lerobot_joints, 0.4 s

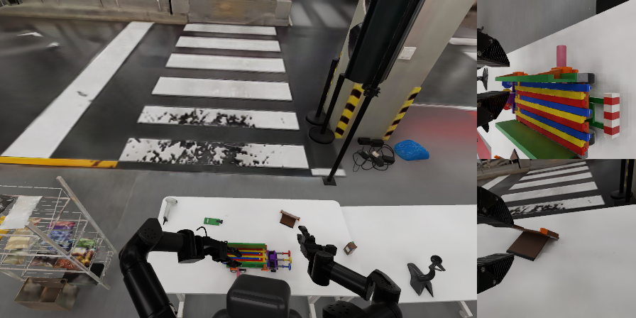R joints -41 -60 75 -102 -179 -39 2, 554 -331 119, 79 2 -61, -61 12 -79, 34. L joints -101 37 -144 -101 -114 9 18, 383 25 161, -2 -71 -70, 100 -3 0, 32. Camera -95 78 1398, 69 -4 -72, -2 -100 3
{"right_j1.pos": -41.3, "right_j2.pos": -59.6, "right_j3.pos": 75.3, "right_j4.pos": -102.0, "right_j5.pos": -179.1, "right_j6.pos": -39.3, "right_j7.pos": 2.5, "right_grip.pos": 34, "left_j1.pos": -100.9, "left_j2.pos": 37.0, "left_j3.pos": -143.9, "left_j4.pos": -100.6, "left_j5.pos": -114.3, "left_j6.pos": 8.5, "left_j7.pos": 17.8, "left_grip.pos": 31}

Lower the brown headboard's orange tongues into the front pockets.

{"right_j1.pos": -40.6, "right_j2.pos": -50.6, "right_j3.pos": 67.5, "right_j4.pos": -89.6, "right_j5.pos": -179.5, "right_j6.pos": -39.6, "right_j7.pos": -3.7, "right_grip.pos": 32, "left_j1.pos": -100.9, "left_j2.pos": 37.0, "left_j3.pos": -143.9, "left_j4.pos": -100.6, "left_j5.pos": -114.3, "left_j6.pos": 8.5, "left_j7.pos": 17.9, "left_grip.pos": 31}
